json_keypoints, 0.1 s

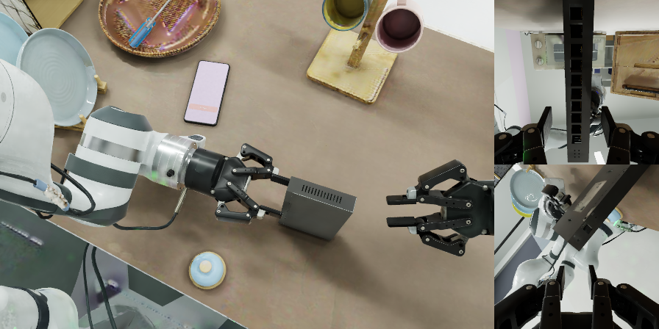R 405 -114 202, -41 88 -23, -62 -46 -63, 30. L 382 45 112, 12 -99 0, 99 12 0, 56. Camera 155 -4 760, 36 18 -92, 45 -89 0
{"right": {"points": [454.3, -219.6, 229.7, 420.3, -102.4, 217.6, 389.0, -125.6, 185.8]}, "left": {"points": [367.3, 164.1, 112.2, 419.9, 49.7, 112.1, 344.5, 40.3, 112.0]}}

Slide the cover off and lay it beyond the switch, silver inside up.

{"right": {"points": [454.6, -219.3, 229.3, 420.5, -102.2, 216.9, 389.3, -125.3, 185.4]}, "left": {"points": [367.8, 164.1, 110.7, 420.1, 49.6, 110.7, 344.6, 40.4, 110.8]}}
